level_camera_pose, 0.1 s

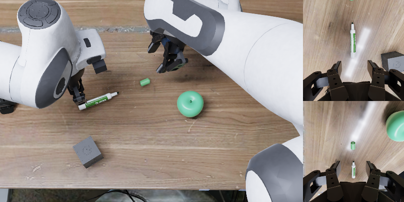R 15 874 429, -39 91 -16, 37 -1 -93, 51. L -181 873 349, 1 100 0, 38 -1 -93, 51. Camera 1008, 0 94 34, 100 0 0
R504718357461591484537499407051 L455718337501600500538499407051

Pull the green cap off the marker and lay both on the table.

done
